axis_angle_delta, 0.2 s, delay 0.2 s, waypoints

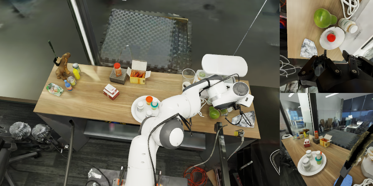R 667 -484 140, 35 -24 -91, 89 39 23, 54. Camera 5 -3 1198, 52 7 -85, 14 -99 0

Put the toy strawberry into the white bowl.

position: -1.0 0.5 -0.1; rotation: 0.65 0.76 0.09 1.1; gripper: 5.4
